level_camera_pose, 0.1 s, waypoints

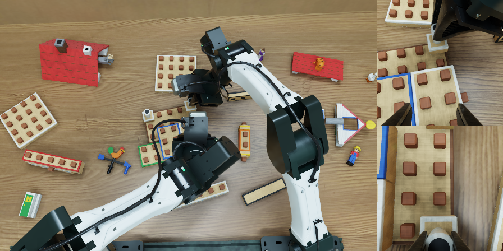R 13 835 375, -50 86 -11, -23 -1 97, 17. L 14 766 251, -3 66 75, 100 0 4, 32. Camera 906, 0 94 34, 100 0 0
R503709344450586489477499597017 L503692313497566575600500504032

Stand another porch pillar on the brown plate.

R503709344450586490477498597000 L504692313498567574600499504032
